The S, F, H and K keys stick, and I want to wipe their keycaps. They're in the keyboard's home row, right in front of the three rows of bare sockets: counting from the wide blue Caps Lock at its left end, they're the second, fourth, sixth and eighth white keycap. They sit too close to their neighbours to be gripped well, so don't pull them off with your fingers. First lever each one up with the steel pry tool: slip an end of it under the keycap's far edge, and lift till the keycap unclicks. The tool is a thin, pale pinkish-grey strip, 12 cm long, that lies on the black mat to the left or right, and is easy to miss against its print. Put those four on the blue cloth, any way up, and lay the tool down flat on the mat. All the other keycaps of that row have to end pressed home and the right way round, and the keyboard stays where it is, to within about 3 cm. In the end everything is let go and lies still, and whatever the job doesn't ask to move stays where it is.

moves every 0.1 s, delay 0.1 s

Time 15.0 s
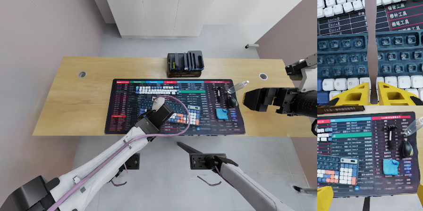C574 R583573279503588547600498497094 L495637283506583555599503484009

L509485513507498496492
L507484513507498497492
L507484512506498497492
L506485512506498498492
L506485511506498498492
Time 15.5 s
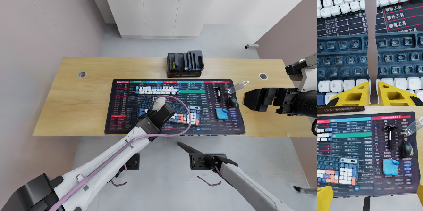C574 R583573279503588547600498497094 L496637284507582556599502485009

L505487509505499498492
L503492506504499499492
L501495503
L501496502
L501497501
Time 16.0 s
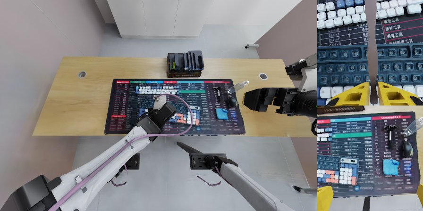C574 R583573279503588547600498497094 L497634286507580560599502486009

L501498501
hold
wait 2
L510501502
L520503505
L528506507
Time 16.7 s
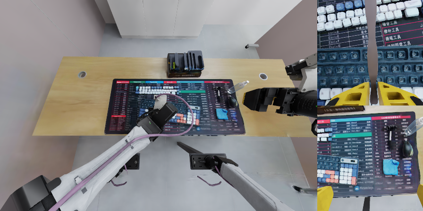C574 R583573279503588547600498497094 L499633287508579561599501486009

L525511506
L519512505
L510509503
L507510501
L505512500498499502492
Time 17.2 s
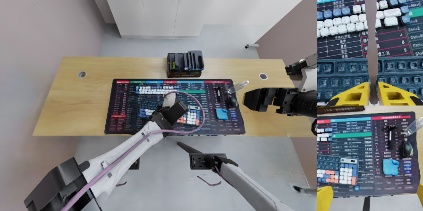C574 R583573279503588547600498497094 L510634290509578562599500485009

L506514499498499502492
L504513499498499502492
L502513498
L500512498
L499514497
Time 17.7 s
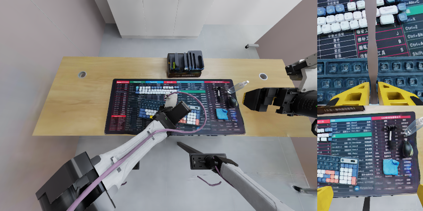C574 R583573279503588547600498497094 L512636290509579561599500486009

L498515496
L496515496
L494515496498500503492
L493515495498499504492
L492516495497499504492
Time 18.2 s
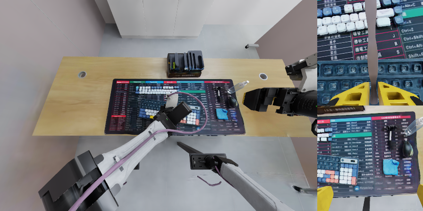C574 R583573279503588547600498497094 L514636290510577562599498486009

L492516494497500504492
L492516495497500504492
L492513495497500504492
L495508497498500502492
L497503499
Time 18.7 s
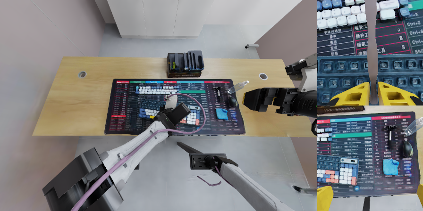C574 R583573279503588547600498497094 L512640289508579561599500487009

L498502499
hold
hold
L498503499
L498506498
L499506498
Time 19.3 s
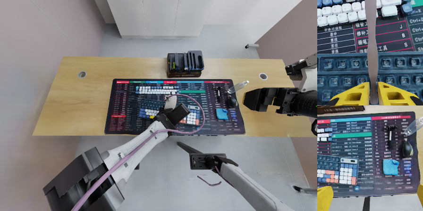C574 R583573279503588547600498497094 L511641289507579560599501487009

L501505498
L500506495
L500507495
L502504497
L502504497
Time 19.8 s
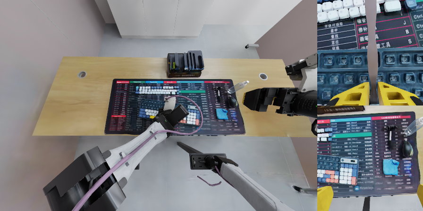C574 R583573279503588547600498497094 L511642288507579561599501487009

L502504497
L502504497
L502504496
L501504496
L501504497
L501504497
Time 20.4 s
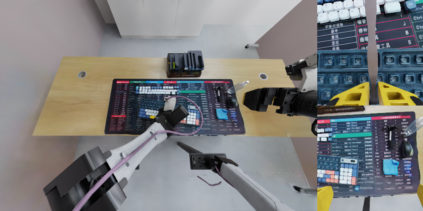C574 R583573279503588547600498497094 L511642288507578562599501487009

L501504497
L501503496
L500501496
L500501496
L500501496
L500498496499501499492
L500495496
L501493498500501498492
L502490500
L501490500
L501490500
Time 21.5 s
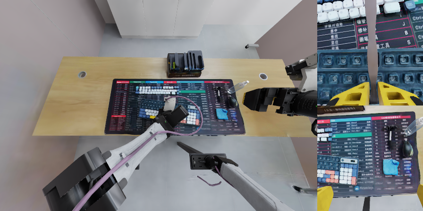C574 R583573279503588547600498497094 L511642288508578562599500487009

L501490500
L501490500
L501490500
L501490500
L501491501
L501493502
L501494504
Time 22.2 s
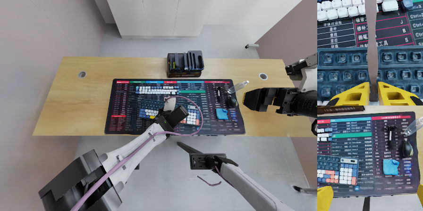C574 R583573279503588547600498497094 L511641287509580560599500486009

L502493506503499499492
L503493507504499498492
L503493507504499498492
L502495506504499499492
L502496505503499499492
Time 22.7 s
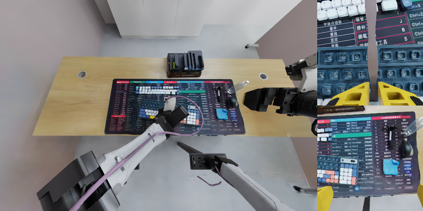C574 R583573279503588547600498497094 L511641287509579560599499486009

L501497504
L500498503
hold
hold
hold
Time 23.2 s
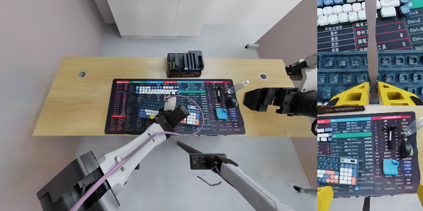C574 R583573279503588547600498497094 L512640288509578562599498487009

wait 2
L495499506499500502492
L491497512497500503492
L482498511497500503492
L475502506497500503492
L473508497496502503492
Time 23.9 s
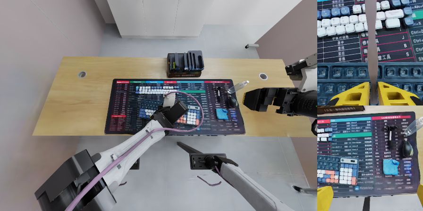C574 R583573279503588547600498497094 L509637292508577563599499489009

L480510492496503502492
L487513490496503501492
L492514490497502500492
L493515490497502500492
L494512492497501500492
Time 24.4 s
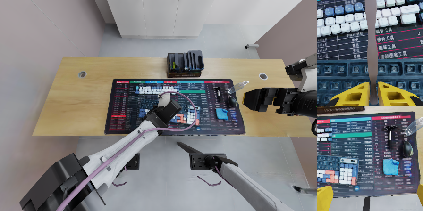C574 R583573279503588547600498497094 L503638291506578562599501488009

L497508494497501500492
L498507495497501499492
L498507495497501499492
L498507495497501500492
L497507495
L497509495
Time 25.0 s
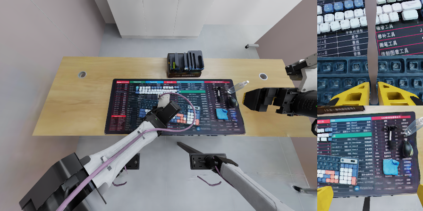C574 R583573279503588547600498497094 L503639291507578562599501487009

L497511495
L498509497
L499509497
L499509495
L499509494
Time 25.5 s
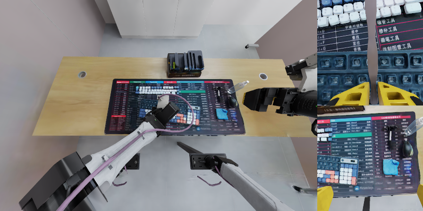C574 R583573279503588547600498497094 L502641290508579561599501487009

L499508494
L500506496
L499505497
L499505497
L500505497
L500505497
L499505497
L499505497
L499504497
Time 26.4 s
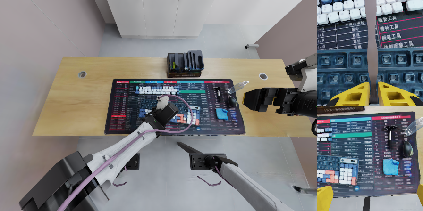C574 R583573279503588547600498497094 L501642289508579561599501487009

L499504497
L499504497
L499504497
L499504498
L500504498
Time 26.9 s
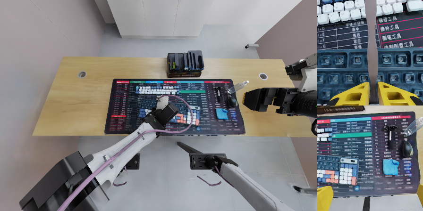C574 R583573279503588547600498497094 L501642289507579561599501488009

L499504498
L500504498
L499504498
L499504498
L500504498
L499500498499501499492
L499495497500501499492
L500493498501501498492
L501490499
L501490499
L501491499
L501491499
L501491499
L501491499
L501491499
L501491499
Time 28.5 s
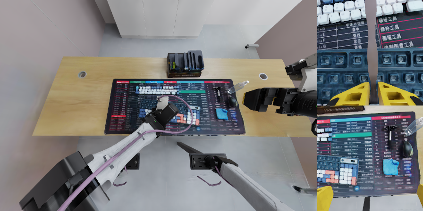C574 R583573279503588547600498497094 L501642289507578562599501488009

L500492500
L500494501
L501494504503499498492
L502494506503499498492
L503495506503499498492
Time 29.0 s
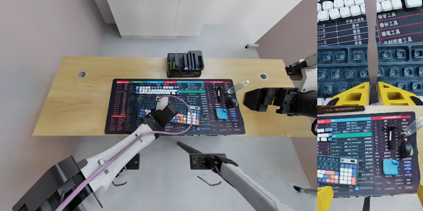C574 R583573279503588547600498497094 L501641287508580560599500486009

L503495506503499498492
L503495506503499498492
L502496505503499499492
L501497504
L500498503
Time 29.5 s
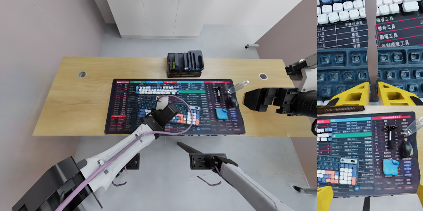C574 R583573279503588547600498497094 L502640288510578562599498487009

L499498502
hold
hold
hold
hold
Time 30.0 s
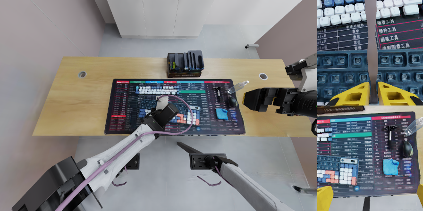C574 R583573279503588547600498497094 L501640289509578562599499487009

hold
L497498507498500501492
L493496513497500503492
L485496512497500503492
L478501507497501502492
L475507499496502503492
L482507495496503502492
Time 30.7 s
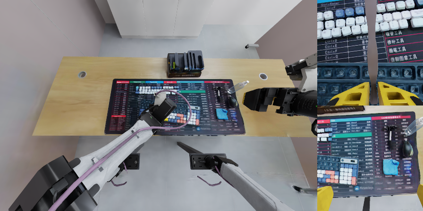C574 R583573279503588547600498497094 L496637293506578563599500490009

L488510492497503501492
L492513490497503500492
L492514490497503500492
L495509494498502500492
L498504498
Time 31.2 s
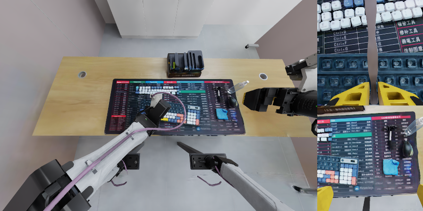C574 R583573279503588547600498497094 L493640291506579561599502488009

L499503498
L499503498
L498504498
L498504498
L498507498
L499509498
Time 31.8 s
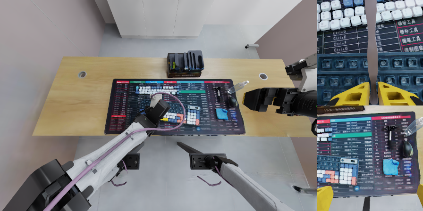C574 R583573279503588547600498497094 L493640291506579561599501488009

L500507498
L500508497
L500509494
L499509494
L499508494
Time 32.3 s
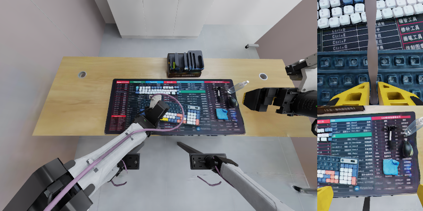C574 R583573279503588547600498497094 L492642290507579561599501487009

L500506497
L500505497
L500505497
L500505497
L500505497
L500505497
L500505497
L500505497
L500505497
L499505497
L499505497
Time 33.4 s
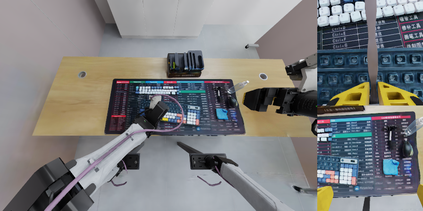C574 R583573279503588547600498497094 L492642290507578562599501488009

L499505497
L499505497
L499503497
L498502497
L498502497
L499502497
L499499497499501499492
L499496497
L499493498500501498492
L500491499501501498492
L500491499
L499491499
L500491499
L500491499
L500491499
L500491499
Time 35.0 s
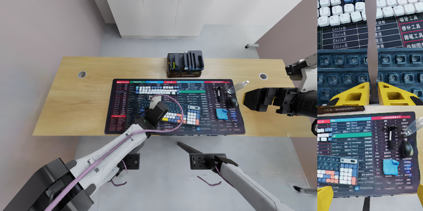C574 R583573279503588547600498497094 L492642290508578562599500488009

L500492499
L499494500
L500495503
L500496504
L500497505
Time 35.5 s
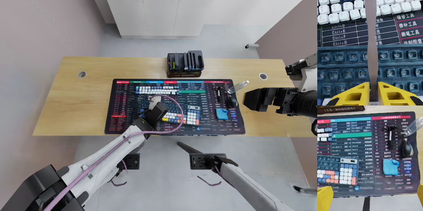C574 R583573279503588547600498497094 L492641288509579561599499486009

L501497504
L501497504
L501497504
L501497504
L501498503
L500498502
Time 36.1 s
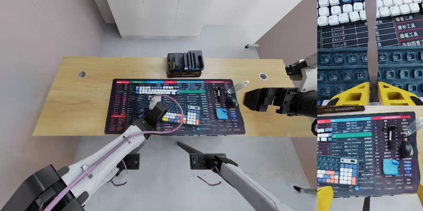C574 R583573279503588547600498497094 L493640289510578562599498486009

L499499502
hold
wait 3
L497498507498499501492
L493496515497499503492
L484496514497499502492
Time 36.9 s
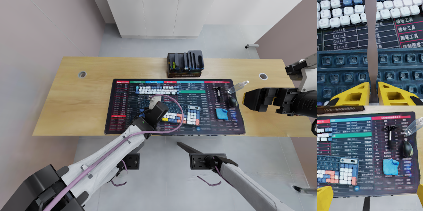C574 R583573279503588547600498497094 L492639290509577563599499487009

L479501508496500502492
L477507499495502502492
L485507494496503501492
L490509490496503500492
L494510489497503499492
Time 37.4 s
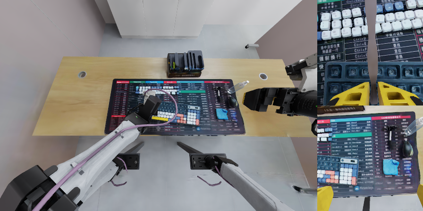C574 R583573279503588547600498497094 L484638294505578562599502490009

L495510491497502499492
L498506494
L501501498
L502501498
L501501498
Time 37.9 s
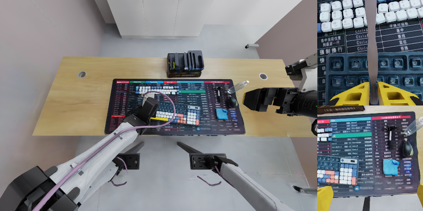C574 R583573279503588547600498497094 L483641292505579561599502488009

L501501498
L500501498
L500504498
L500507498
L500507499
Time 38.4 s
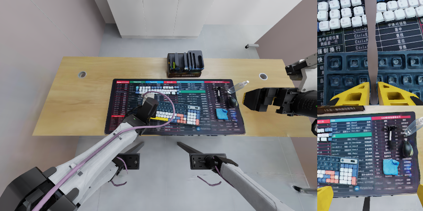C574 R583573279503588547600498497094 L483641292507580560599501487009

L500507497
L500508495
L499509494
L500506496
L500505497
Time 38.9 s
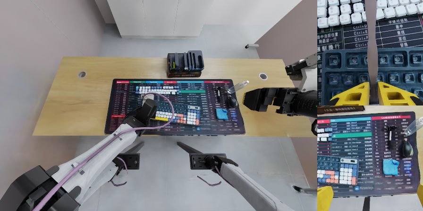C574 R583573279503588547600498497094 L483642291508579561599500487009

L499505497
L499506497
L499506497
L499505497
L499505497
L499505497
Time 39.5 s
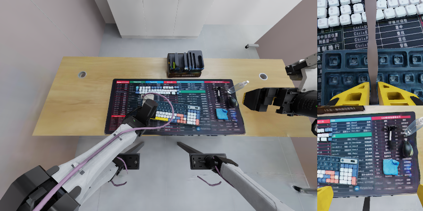C574 R583573279503588547600498497094 L483642291508579561599500487009

L499506497
L499505497
L499505497
L499505497
L499505497
L499505497
L499505497
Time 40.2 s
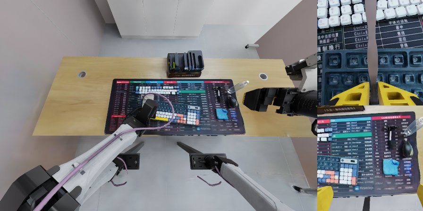C574 R583573279503588547600498497094 L483642291507578562599500488009

L499503497
L499502497499500500492
L499502496
L499502496
L499499496500501500492
L499496496500501499492
L499493497501501499492
L500491498501501498492
L500491499
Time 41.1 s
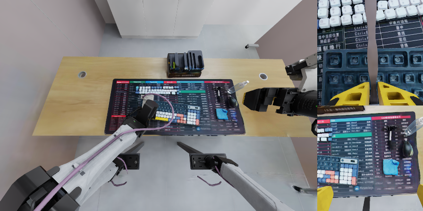C574 R583573279503588547600498497094 L483642291507578562599500488009

L500491499
L500491499
L500491499
L500491499
L500493499
L501495500
L502496503
